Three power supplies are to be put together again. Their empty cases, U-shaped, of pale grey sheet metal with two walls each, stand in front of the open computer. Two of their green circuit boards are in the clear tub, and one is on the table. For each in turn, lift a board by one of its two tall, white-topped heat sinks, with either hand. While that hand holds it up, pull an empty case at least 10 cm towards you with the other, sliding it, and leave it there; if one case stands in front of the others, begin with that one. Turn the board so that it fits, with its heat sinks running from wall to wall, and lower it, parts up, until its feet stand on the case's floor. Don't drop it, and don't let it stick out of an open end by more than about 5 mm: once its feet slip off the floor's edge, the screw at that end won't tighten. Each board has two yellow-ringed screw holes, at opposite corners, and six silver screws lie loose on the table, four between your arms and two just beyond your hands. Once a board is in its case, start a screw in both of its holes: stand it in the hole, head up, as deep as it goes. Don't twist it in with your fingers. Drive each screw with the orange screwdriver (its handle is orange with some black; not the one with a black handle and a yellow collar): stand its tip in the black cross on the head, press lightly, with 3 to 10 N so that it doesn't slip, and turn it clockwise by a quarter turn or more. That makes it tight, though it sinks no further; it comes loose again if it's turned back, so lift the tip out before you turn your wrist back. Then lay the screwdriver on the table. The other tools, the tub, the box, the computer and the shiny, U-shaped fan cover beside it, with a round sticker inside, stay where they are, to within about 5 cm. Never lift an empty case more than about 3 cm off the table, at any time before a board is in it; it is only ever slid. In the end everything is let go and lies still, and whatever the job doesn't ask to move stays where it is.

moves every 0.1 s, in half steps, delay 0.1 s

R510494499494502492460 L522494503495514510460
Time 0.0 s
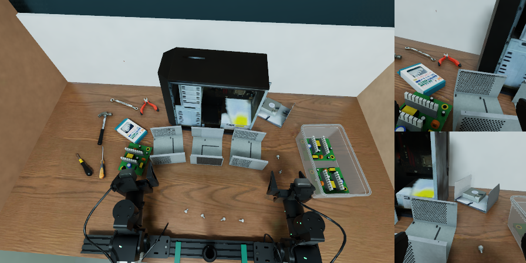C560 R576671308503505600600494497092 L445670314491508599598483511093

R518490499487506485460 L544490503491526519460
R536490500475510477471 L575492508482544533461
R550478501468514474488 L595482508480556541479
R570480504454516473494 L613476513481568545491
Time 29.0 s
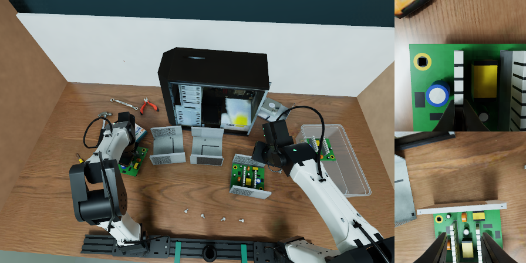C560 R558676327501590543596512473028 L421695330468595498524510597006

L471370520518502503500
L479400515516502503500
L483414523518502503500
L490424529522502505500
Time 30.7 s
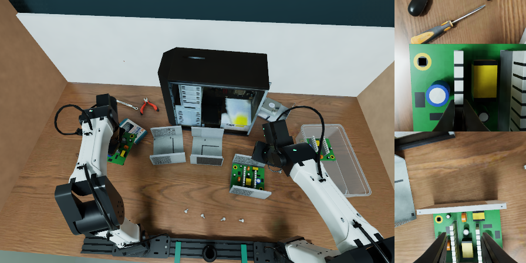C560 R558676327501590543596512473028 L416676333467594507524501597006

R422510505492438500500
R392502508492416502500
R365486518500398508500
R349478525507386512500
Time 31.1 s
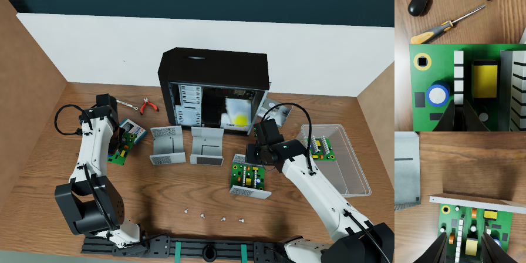C560 R547680327490593536600509504028 L416676333467594507524501597006

R341482523509384514500
R337486522513382513500
R335488518515384517500
R333488516517386519500
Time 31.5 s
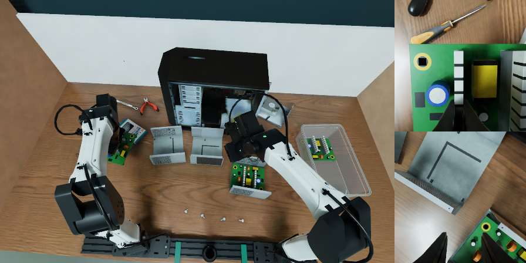C560 R525681332469591526582512556028 L416675333467594507524501597006

R334490512519388523500
R334492506522390525500
R339494496522394527500
R343496487522398529500
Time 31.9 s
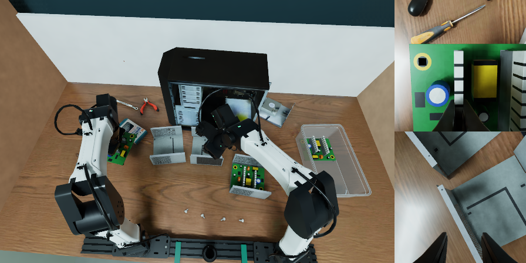C560 R501683335452587512543511590028 L416675333467594507524501597006

R365494486520410529500
R383492487520422529500
R405494492518438525500
R417498493515450523500
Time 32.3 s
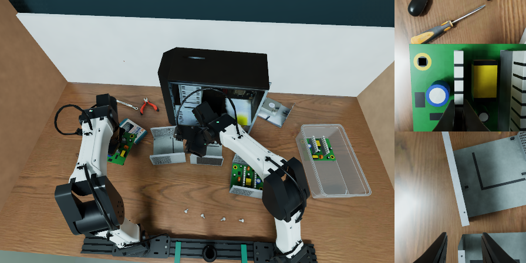C560 R484685336442581500506504600028 L416675333467594507524501597006

R439504490509466517500
R455510489505478514500
R467502490501486510500
R475500487498488508500
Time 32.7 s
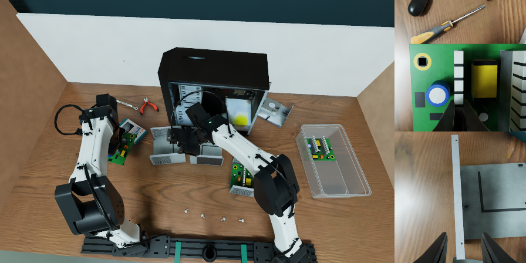C560 R479687337438579499496499600028 L416675333467594507524501597006

R479500485496490508500
R479498485496490508500
R479498485496490508500
R481500483494490506500
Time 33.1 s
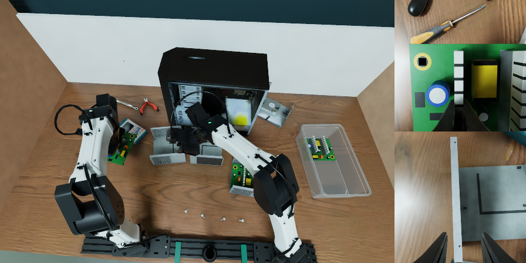C560 R478687336438578498495499600028 L416675333467594507524501597006

R483500487496492506500
R488498493498494504500
R492492498
R496492502
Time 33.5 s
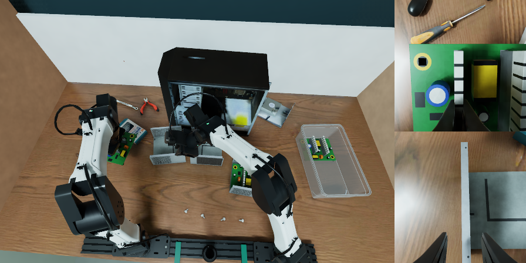C560 R476688335436577494491500600028 L416675333467594507524501597006

R498494502
hold
hold
hold
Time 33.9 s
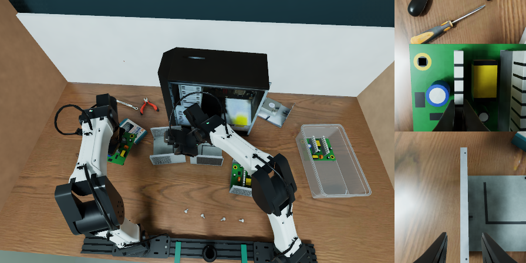C560 R476687335436576494491500600028 L416675333467594507524501597006

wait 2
R500516506502502496500
R503532510504502492500
R501542510504502492500
R501544510506502494500
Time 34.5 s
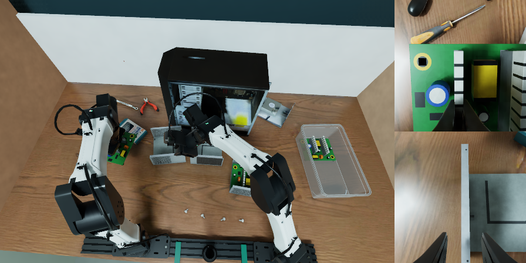C560 R476690335437577494491501600028 L416675333467594507524501597006

R502540506504502496500
R508544500
R514548495498502494500
R514548493498502492500
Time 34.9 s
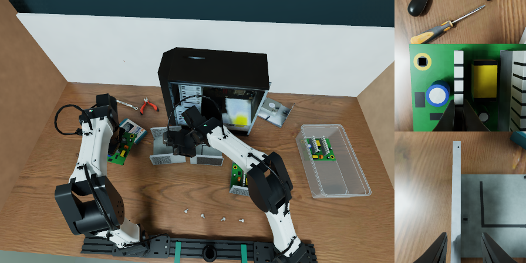C560 R474693337436577496491497600028 L416675333467594507524501597006

R512536491496500494500
R507524488494498498500
R507520490
R507518490
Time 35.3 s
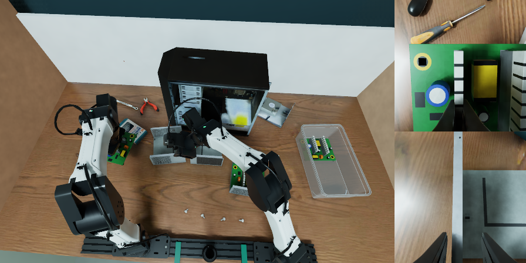C560 R474695336436577495490498600028 L416675333467594507524501597006

R507518490
R508520492
R508518492
R508518492
R508518492
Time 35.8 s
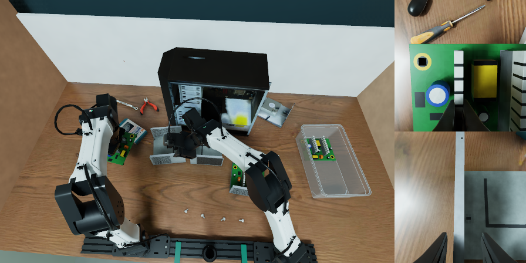C560 R475696335436577494490499600028 L416675333467594507524501597006

R506512496
R502504500
hold
hold
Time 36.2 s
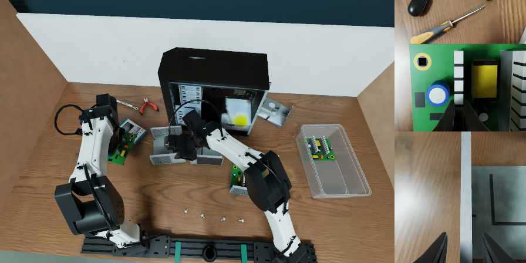C560 R475697335437577493490501599028 L416675333467594507524501597006

R502500502502502500495
R502500502500502500495
R502498500500502500491
R502496502500502500491
R502496502500502500491
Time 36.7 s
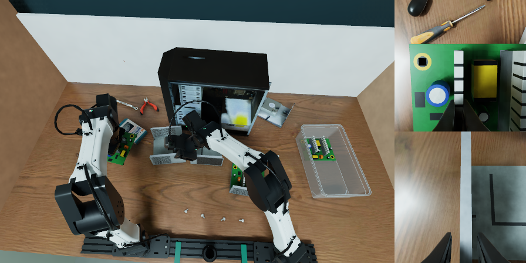C560 R475698335437577493490500599017 L416675333467594507524501597006

R502496502500502500492
R502496502500502500493
R502496502500502500495
R500496500500500500495
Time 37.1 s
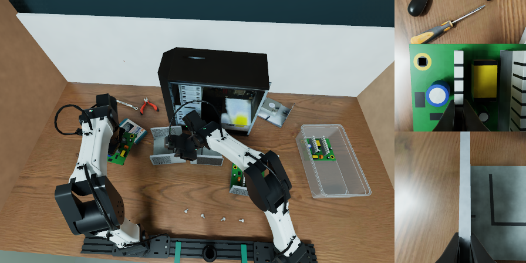C560 R475698335437577493490500599008 L416675333467594507524501597006

R500496500500500500495
R500496500500500500495
R500496500500500500506
R500496500
R500496502
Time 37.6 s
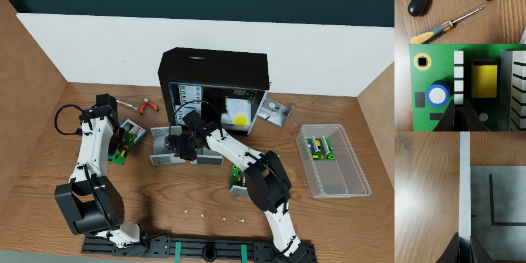C560 R475698335437577493490500599008 L416675333467594507524501597006

hold
R500496500
R500496500
R500496502
R500496502
R498496502
R498496502
R498496502
R498496502
R498496502
R498496502
R498496502
R498496502
hold
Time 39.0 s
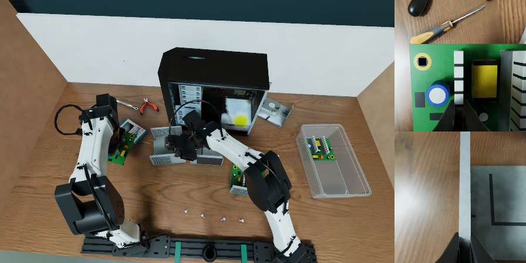C560 R475698335437577493490501599008 L416675333467594507524501597006

hold
R494482494502514500500
R487466487504526500500
R482468465504532500500
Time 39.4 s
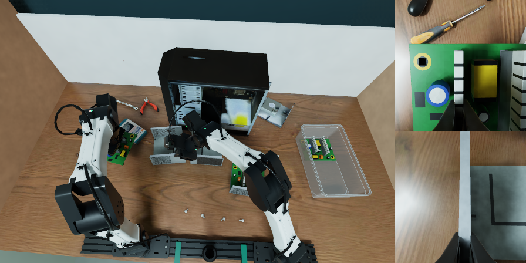C560 R475698335437577496494501600008 L416675333467594507524501597006

R475466445502534500500
R468468438502530502500
R466468436504530504500
R468470438504530504500
